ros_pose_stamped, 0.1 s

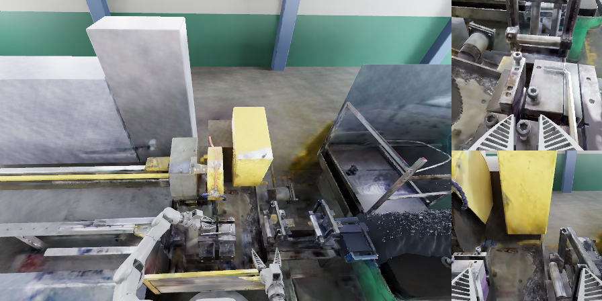R 334 -260 534, 92 0 -38, 0 -100 -1, 119. L 561 22 382, 13 -75 -65, -99 -17 0, 26. Camera -42 -15 1678, 70 -4 -71, -4 -100 2
right_pose: {position: {x: 0.3337, y: -0.2599, z: 0.5338}, orientation: {x: -0.831, y: 0.003, z: -0.556, w: 0.003}}
right_gripper: {position: 0.1191}
left_pose: {position: {x: 0.5605, y: 0.0225, z: 0.3816}, orientation: {x: 0.695, y: -0.585, z: 0.319, w: 0.271}}
left_gripper: {position: 0.0256}

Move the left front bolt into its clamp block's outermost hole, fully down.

left_pose: {position: {x: 0.5640, y: 0.0244, z: 0.3846}, orientation: {x: 0.695, y: -0.583, z: 0.322, w: 0.270}}
left_gripper: {position: 0.0260}
